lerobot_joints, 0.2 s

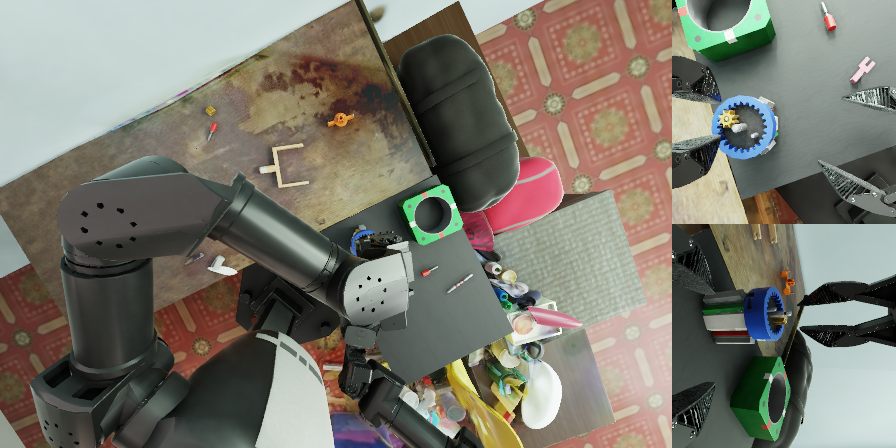R joints 124 -123 -50 -130 -31 -24 -68, 295 -56 78, 85 46 -25, 48 -88 0, 85. L joints -114 26 -112 -117 29 43 -63, 389 31 146, -1 -1 -100, -75 66 0, 32. Camera 416 173 819, -8 -7 -99, 66 -75 0
{"right_j1.pos": 124.0, "right_j2.pos": -123.3, "right_j3.pos": -49.7, "right_j4.pos": -130.4, "right_j5.pos": -30.8, "right_j6.pos": -24.0, "right_j7.pos": -67.9, "right_grip.pos": 92, "left_j1.pos": -113.7, "left_j2.pos": 26.2, "left_j3.pos": -112.4, "left_j4.pos": -117.2, "left_j5.pos": 28.7, "left_j6.pos": 43.1, "left_j7.pos": -63.4, "left_grip.pos": 34}

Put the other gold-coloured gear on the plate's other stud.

{"right_j1.pos": 124.0, "right_j2.pos": -123.3, "right_j3.pos": -49.7, "right_j4.pos": -130.4, "right_j5.pos": -30.8, "right_j6.pos": -24.0, "right_j7.pos": -67.9, "right_grip.pos": 92, "left_j1.pos": -114.4, "left_j2.pos": 26.3, "left_j3.pos": -112.0, "left_j4.pos": -117.3, "left_j5.pos": 29.0, "left_j6.pos": 43.1, "left_j7.pos": -64.0, "left_grip.pos": 40}
